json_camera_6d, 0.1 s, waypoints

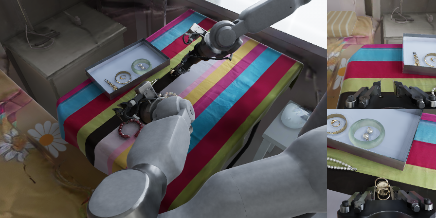R 44 -149 1173, -52 31 80, 44 -70 56, 27. L -154 -4 955, -61 -8 79, 67 -59 46, 21. Camera 841, 0 -62 -79
{"right": {"position": [0.044, -0.149, 1.173], "rotation": [-0.732, -0.642, -0.226, 0.443, -0.701, 0.558], "gripper": 0.027}, "left": {"position": [-0.154, -0.004, 0.955], "rotation": [-0.426, -0.807, -0.409, 0.667, -0.586, 0.461], "gripper": 0.021}}

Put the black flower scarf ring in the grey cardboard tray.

{"right": {"position": [0.042, -0.169, 1.153], "rotation": [-0.730, -0.644, -0.229, 0.444, -0.702, 0.557], "gripper": 0.021}, "left": {"position": [-0.154, -0.004, 0.955], "rotation": [-0.426, -0.807, -0.409, 0.667, -0.586, 0.460], "gripper": 0.021}}
